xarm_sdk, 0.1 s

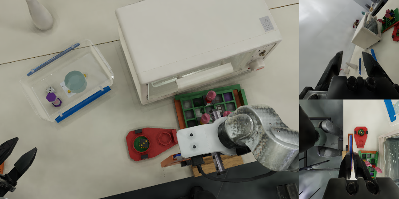R 193 -92 160, -5 45 -89, 100 2 -5, 4. L 259 225 207, 61 -79 5, -33 -31 -89, 43. Camera 142 16 819, 25 -5 -97, -21 -98 0
right.set_servo_cartesian([192.7, -92.0, 160.5, -176.9, -27.0, 89.9])
right.set_gripper_position(44)
left.set_servo_cartesian([259.3, 225.0, 207.1, -86.5, -26.6, -144.1])
left.set_gripper_position(453)

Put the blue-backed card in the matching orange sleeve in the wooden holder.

right.set_servo_cartesian([185.3, -119.6, 149.2, -177.4, -20.4, 90.5])
right.set_gripper_position(0)
left.set_servo_cartesian([259.3, 225.0, 207.1, -86.6, -26.5, -144.1])
left.set_gripper_position(463)
